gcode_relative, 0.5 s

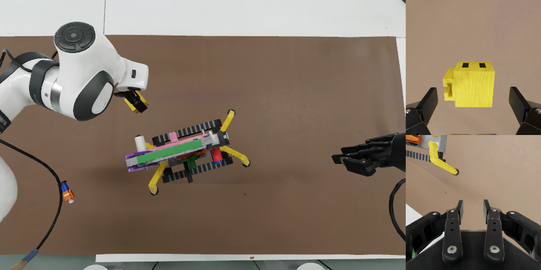R 469 -330 262, -3 33 -94, 47 -83 -30, 35. L 671 228 63, -2 2 -100, -78 -63 0, 87. Camera 462 0 748, 11 0 -99, 0 -100 0

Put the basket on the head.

T1 G91 G1 X1.0 Y0.0 Z-0.4 A-0.1 B-0.2 C-0.1 S35.1
T2 G91 G1 X0.0 Y0.3 Z-0.2 A0.1 B0.0 C0.1 S87.2
